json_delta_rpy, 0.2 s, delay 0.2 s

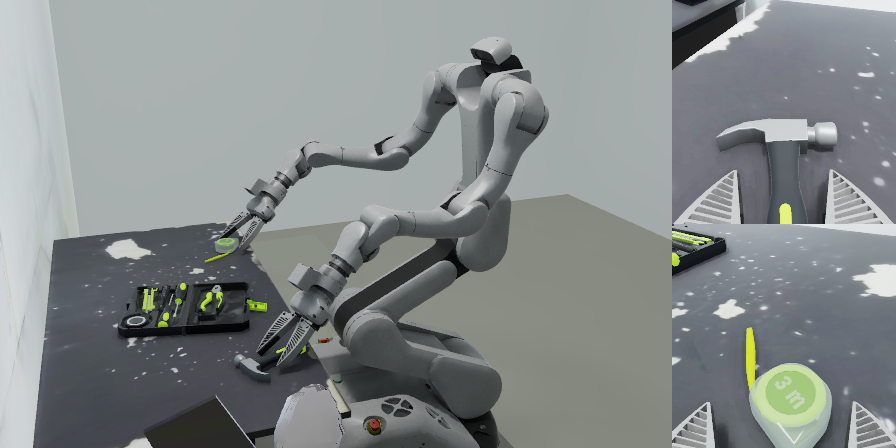R 428 -295 26, 72 32 -62, 40 -92 -1, 100. L 462 411 20, 72 31 -62, 39 -92 -1, 66. Base. Camera 741 1759 835, -28 -90 -34, -95 30 0

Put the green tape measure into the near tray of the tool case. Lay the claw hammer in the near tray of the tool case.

{"right": {"position": {"x": 0.8, "y": 0.4, "z": 0.3}, "rotation": {"roll": 0.0, "pitch": -0.1, "yaw": -0.1}, "grip": 0.32}, "left": {"position": {"x": 0.6, "y": -0.2, "z": 0.4}, "grip": 0.02}}
